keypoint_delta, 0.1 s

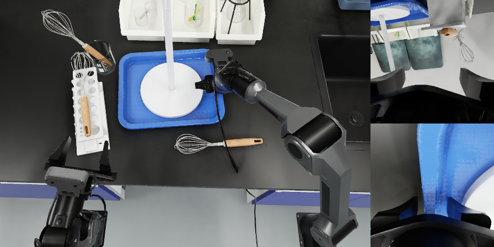R 111 788 481, -2 91 42, -100 1 -8, 45. L -240 647 226, 11 4 99, -99 -12 11, 86. Camera 807, 1 92 40, 100 -1 0

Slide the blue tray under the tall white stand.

R500496503464498501528496507 L500500500
